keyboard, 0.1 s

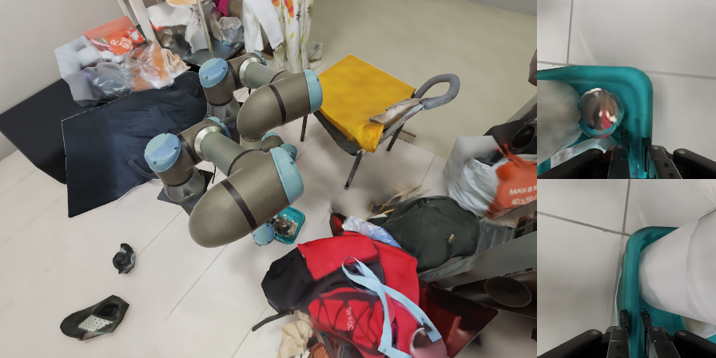R -66 1079 379, -3 93 37, 48 -31 82, 15. L -17 1082 526, -18 95 -25, 48 31 82, 15. Camera 1157, -4 86 52, 100 5 0

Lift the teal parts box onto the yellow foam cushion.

R> x2 L> a1 x1
